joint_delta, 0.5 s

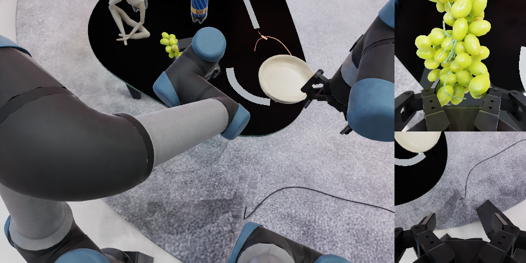R joints -204 -117 116 -90 -90 18, 328 -245 321, 1 -1 -100, -66 -75 0, 85. L joints -220 -70 113 -143 -73 -56, 568 40 95, 30 12 -95, 30 -95 -2, 55. Camera 21 37 882, 43 -1 -90, 2 -100 2

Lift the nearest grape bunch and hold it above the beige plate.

L480475509473434786460
